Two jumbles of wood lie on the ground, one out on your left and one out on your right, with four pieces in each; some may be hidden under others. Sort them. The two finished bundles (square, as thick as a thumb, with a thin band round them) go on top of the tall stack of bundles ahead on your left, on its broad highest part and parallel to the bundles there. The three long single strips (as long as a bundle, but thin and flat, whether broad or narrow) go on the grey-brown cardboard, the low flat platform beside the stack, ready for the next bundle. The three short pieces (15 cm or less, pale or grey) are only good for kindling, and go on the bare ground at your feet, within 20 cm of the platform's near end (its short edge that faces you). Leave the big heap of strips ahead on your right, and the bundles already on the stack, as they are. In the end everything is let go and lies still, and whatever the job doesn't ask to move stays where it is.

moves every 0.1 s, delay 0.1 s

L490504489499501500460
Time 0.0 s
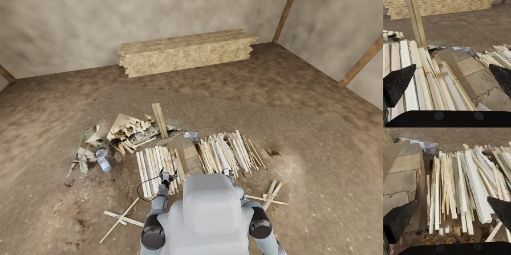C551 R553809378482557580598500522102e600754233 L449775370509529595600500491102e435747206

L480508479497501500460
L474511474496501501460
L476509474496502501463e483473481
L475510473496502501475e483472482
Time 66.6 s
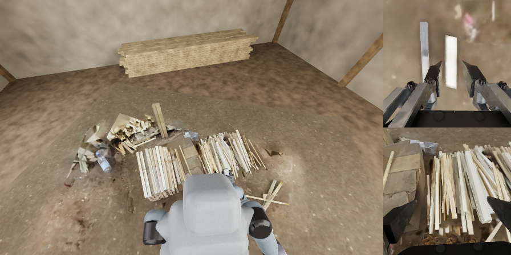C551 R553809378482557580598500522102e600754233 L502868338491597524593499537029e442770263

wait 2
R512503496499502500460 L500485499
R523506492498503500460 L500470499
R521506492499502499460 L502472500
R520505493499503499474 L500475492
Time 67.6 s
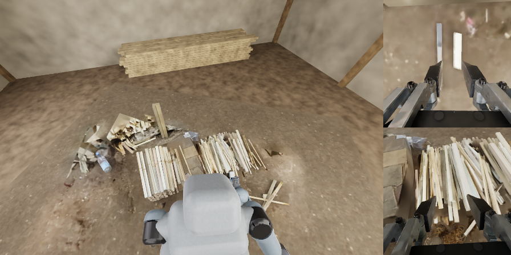C551 R566812373488560579599500514049e603749228 L499851333491597524593500536029e436768258

R535510487496507499500 L477486476
R536510487496507499500 L473489481
R535510487496507499500 L468493486
R535511486496508499500 L468495487e478487475
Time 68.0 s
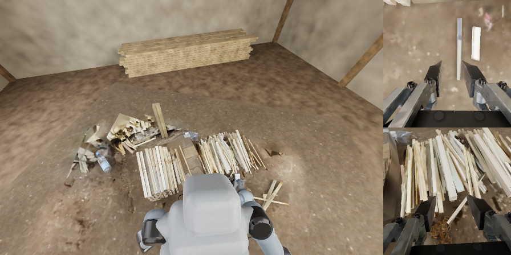C551 R579815368496564577600500506049e605745224 L489847325491597524593500536029e425765251

R535511487496509500500e506491493 L466496488e479485474
R535511486495509500500e508491495 L466497487
R536509487495508499500 L465498488
R535510487495508500500 L466498488
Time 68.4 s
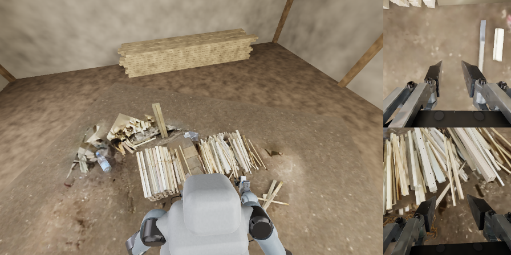C551 R592819362504568573600500494049e606742221 L475846321491597524593499536029e415758243

R536510487495509500500 L467498487
R536510487495509500500 L467498486e478478481
R535510487496509500500e508493499 L467498485e479476480
R535510487495510500500e512492501 L467499484
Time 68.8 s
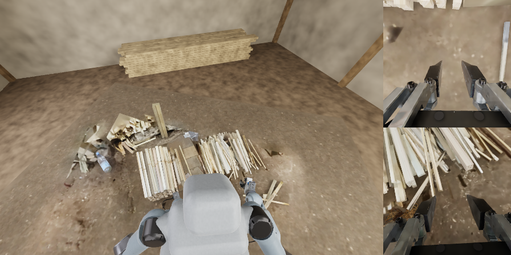C551 R605823357512573567598501482049e605741220 L461845316491597524593499536029e404749238

R535510486495509500500 L466498484502500501500
R535509487495509500500 L466498484
R536510486495510501500 L468499481502500501500
R535509488495510501500e513493505 L468499483503499502500
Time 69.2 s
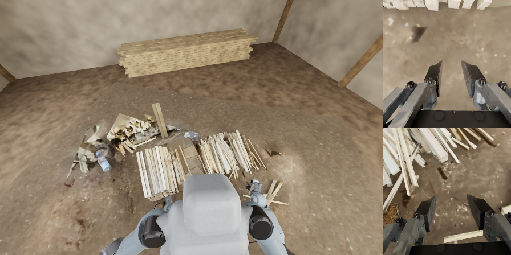C551 R619827351520578560595500469049e608740220 L448845311491596526593499536029e394737233

R536509488495510501500e519489507 L468499481503500502500
R535509488496508500500 L468499482503500502500
R534510486496509501500 L467499482504500502500
R535510486495510502500e514492507 L467499482505500502500
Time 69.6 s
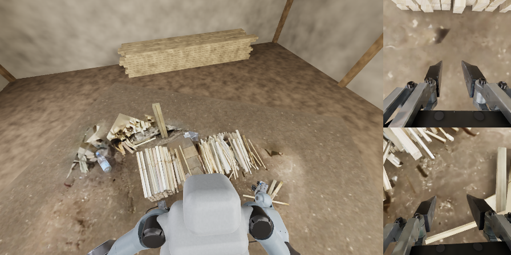C551 R632831346525582552590500457049e612737222 L435844305489594532593499536029e386724231

R535509488495510502500e520489510 L465500481504500503500e488470495
R537509488496508501500 L466501482503500503500e490473496
R535511486496508502500 L465500483503499502500
R536510487496509502500e516490510 L464500484502500502500
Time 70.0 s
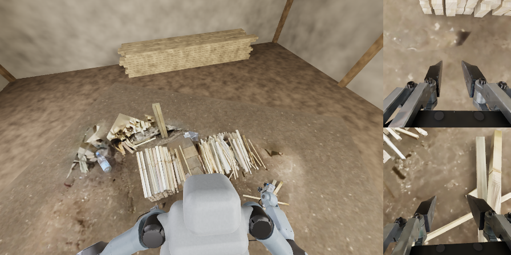C551 R646836340528586542583500444049e618734225 L420844299486591539593498536029e380712231

R536509489496509501500e521486512 L478501489
R536510487496507501500 L492501494
R520508489497504501500
R519506493498504501500
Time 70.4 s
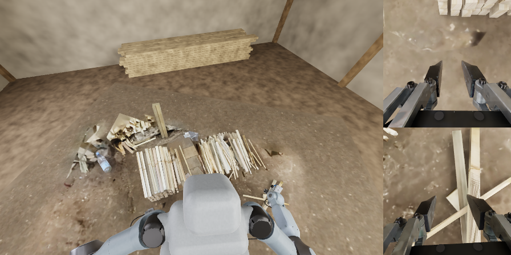C551 R657838336530588536577500437049e623731228 L414844297485591539593500536029e378706232

R519506494498505501500e516487511
R523506493498505501500e519483512
R514505493
R509508494498502501500
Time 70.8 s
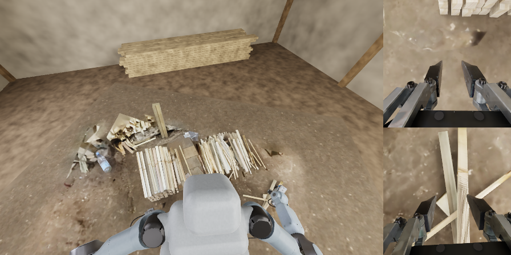C551 R664840334530590533573500432049e627728231 L414844296485591539593500536029e378706232

R508508496499503501500
R509506498499503501500e510492510
R507506498e512489511
R508505497499501500500
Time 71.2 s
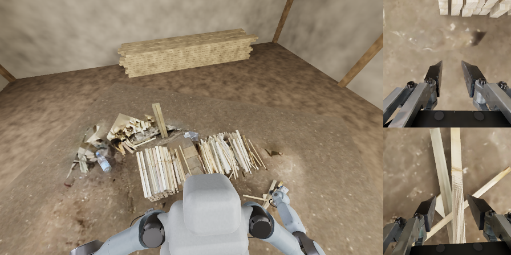C551 R668843333530590531571500430049e629727233 L414844296485591539593500536029e378706232

R505507495498503501500
R506505498499503501500
R505504499e507494508
R503504498e507493506
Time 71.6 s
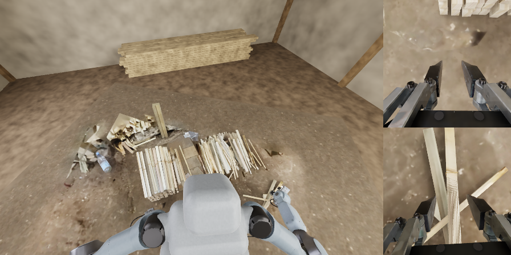C551 R670845332530591529569500427049e630727236 L414844296485591539593500536029e378706232

R502502498
R500502497
hold
hold
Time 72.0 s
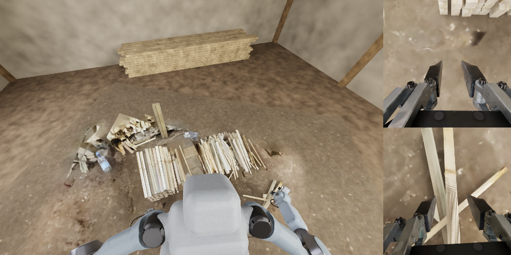C551 R670845332530591528569500427049e632726237 L414844296485591539593500536029e378706232

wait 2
R505513505
R511526510
R513527512
R509524508
R505522505
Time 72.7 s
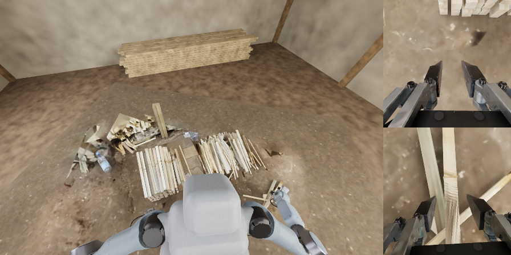C551 R674854335530591528569500428049e631730243 L414844296485591539593499536029e378706232

R502517503e499507513
R502511502e501503511
R502504502499500500460
R501501502499500500460
